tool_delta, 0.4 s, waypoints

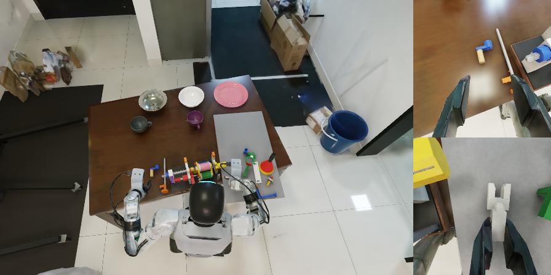R 149 1199 465, 5 86 51, 100 -1 -8, 14. L -287 1085 408, 11 62 78, 99 -1 -13, 49. Camera 1235, 0 86 51, 100 0 0

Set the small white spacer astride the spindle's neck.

R498497499501499501488 L500500500500500500501
